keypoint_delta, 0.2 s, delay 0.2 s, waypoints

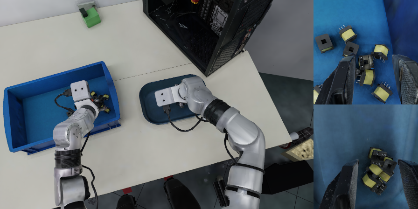R 73 702 303, -15 96 24, -24 -27 93, 34. L -208 686 291, -1 70 71, 97 -18 19, 33. Camera 761, 0 93 37, 100 0 0

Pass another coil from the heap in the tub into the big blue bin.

R496531512518501502515498510 L501500500504499501495501499
